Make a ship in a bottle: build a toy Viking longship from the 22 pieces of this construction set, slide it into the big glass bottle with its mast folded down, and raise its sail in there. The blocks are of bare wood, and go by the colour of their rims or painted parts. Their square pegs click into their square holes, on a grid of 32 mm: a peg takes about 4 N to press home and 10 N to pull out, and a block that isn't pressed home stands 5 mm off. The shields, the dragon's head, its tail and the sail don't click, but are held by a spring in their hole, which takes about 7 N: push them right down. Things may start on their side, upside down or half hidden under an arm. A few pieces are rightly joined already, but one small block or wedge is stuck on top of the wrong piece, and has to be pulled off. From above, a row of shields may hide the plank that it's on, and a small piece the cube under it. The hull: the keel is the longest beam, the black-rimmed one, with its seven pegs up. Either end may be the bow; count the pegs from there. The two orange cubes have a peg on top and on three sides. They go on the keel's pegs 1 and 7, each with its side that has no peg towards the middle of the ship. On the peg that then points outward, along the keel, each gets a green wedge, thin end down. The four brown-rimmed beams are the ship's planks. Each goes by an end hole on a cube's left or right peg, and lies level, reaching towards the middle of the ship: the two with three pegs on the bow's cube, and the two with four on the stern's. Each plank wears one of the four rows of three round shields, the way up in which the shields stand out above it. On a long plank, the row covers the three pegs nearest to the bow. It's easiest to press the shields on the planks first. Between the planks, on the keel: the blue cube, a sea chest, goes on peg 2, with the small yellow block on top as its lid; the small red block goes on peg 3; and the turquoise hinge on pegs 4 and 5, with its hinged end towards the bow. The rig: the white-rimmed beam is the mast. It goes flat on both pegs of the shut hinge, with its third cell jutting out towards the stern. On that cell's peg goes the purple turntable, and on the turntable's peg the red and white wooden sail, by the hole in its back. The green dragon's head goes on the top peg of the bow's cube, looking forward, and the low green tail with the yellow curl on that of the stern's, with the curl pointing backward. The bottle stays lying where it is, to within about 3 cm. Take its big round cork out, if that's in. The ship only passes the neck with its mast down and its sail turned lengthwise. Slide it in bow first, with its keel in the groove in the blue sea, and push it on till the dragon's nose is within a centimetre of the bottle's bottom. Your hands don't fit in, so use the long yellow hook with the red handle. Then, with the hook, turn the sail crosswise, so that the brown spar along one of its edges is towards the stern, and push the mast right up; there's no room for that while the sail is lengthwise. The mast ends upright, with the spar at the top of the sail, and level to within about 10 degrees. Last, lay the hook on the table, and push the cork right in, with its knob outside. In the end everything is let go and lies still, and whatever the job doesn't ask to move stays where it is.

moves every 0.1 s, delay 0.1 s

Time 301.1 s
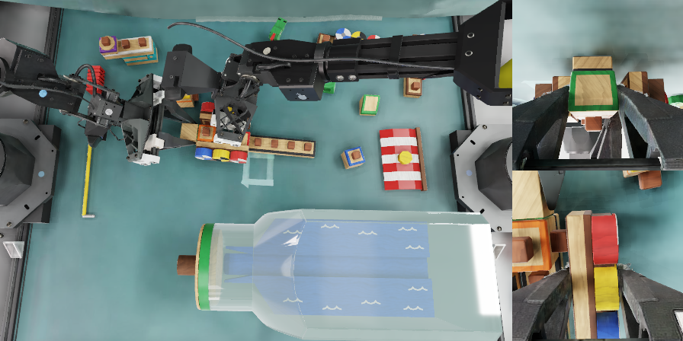C578 R485658310472596502514502599029 L470657303571570498503499600030

R495496505
R496497505
R497499504
R497500504
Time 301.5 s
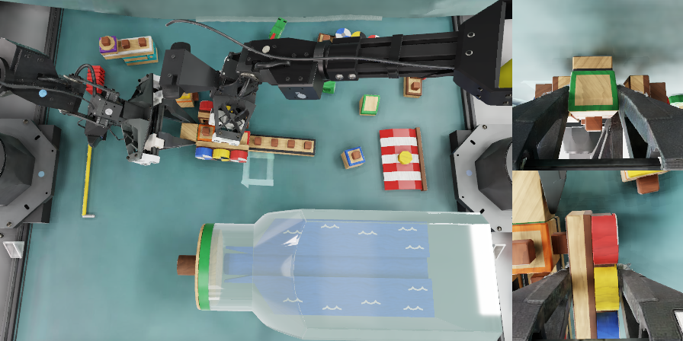C578 R484657310471596502514502599029 L470657303571570498503499600030

R497500504
R498501504
R499503504
R499503504
R500504503
R501504503
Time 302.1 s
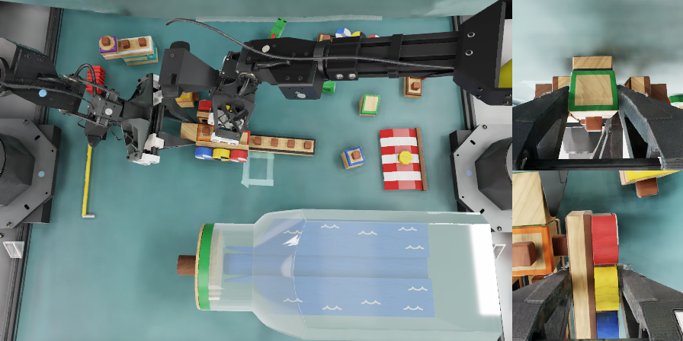C578 R484657310471596502514502599029 L470657303571570498503499600030

R501504503
R502505503
R503504503
R503504503
R504504503
R505503503
